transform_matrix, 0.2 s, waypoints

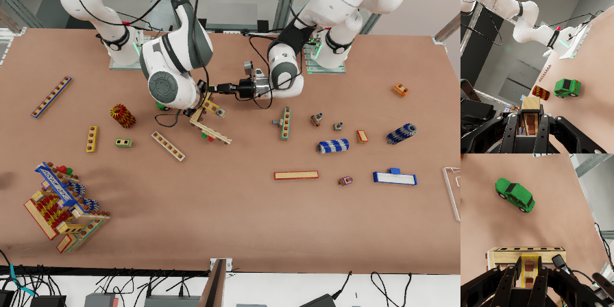R 374 -98 203, -47 10 -88, -75 48 45, 32. L 311 -56 183, -2 -99 -11, -45 11 -88, 32. Camera 839 24 935, -32 0 -95, -1 100 0
right matrix: -0.462 -0.754 -0.467 0.374 -0.874 0.476 0.098 -0.098 0.148 0.453 -0.879 0.203; gripper: 0.032
left matrix: -0.890 -0.455 -0.025 0.311 -0.029 0.110 -0.993 -0.056 0.455 -0.884 -0.111 0.183; gripper: 0.032

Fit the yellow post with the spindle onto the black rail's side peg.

right matrix: -0.457 -0.757 -0.466 0.377 -0.878 0.469 0.097 -0.097 0.145 0.454 -0.879 0.200; gripper: 0.000
left matrix: -0.888 -0.459 -0.032 0.311 -0.022 0.111 -0.994 -0.057 0.460 -0.881 -0.109 0.183; gripper: 0.000
